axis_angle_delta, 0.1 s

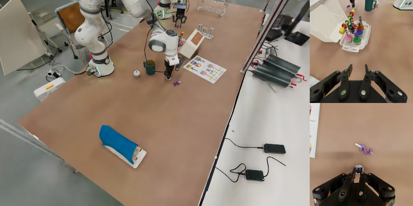R 503 -366 25, 1 0 -100, 3 -100 1, 19. L 291 233 82, 12 -53 -84, -98 -22 0, 47. Camera 861 -1148 858, -32 50 -81, 86 50 -3

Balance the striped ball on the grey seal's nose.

right position: -1.4 2.2 3.9; rotation: 0.02 0.11 0.99 4.8; gripper: 0.0
left position: 0.0 0.0 0.0; rotation: -0.29 -0.39 -0.88 0.1; gripper: 4.7
